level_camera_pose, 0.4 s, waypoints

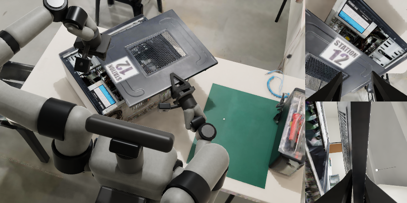R 76 1009 713, -47 -25 84, 13 -97 -22, 11. L -178 870 696, 4 99 13, -97 1 26, 41. Camera 1242, 0 86 51, 100 0 0
R519752428453475584513403478011 L456718424504599513403501526041

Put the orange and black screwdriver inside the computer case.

R503758421446474580516403479000 L456718424504599513403501526042
